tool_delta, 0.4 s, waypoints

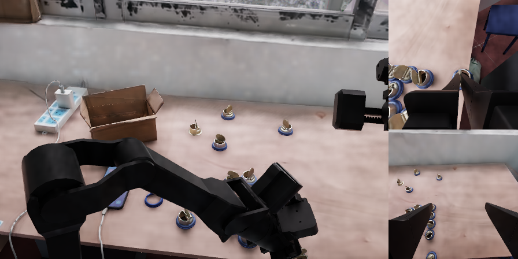R 323 344 497, 14 64 75, 98 -1 -17, 85. L 195 577 403, 66 73 20, 9 18 -98, 1. Camera 623, 0 59 81, 100 0 0

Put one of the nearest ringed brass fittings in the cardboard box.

R500500500 L508499491498500500499
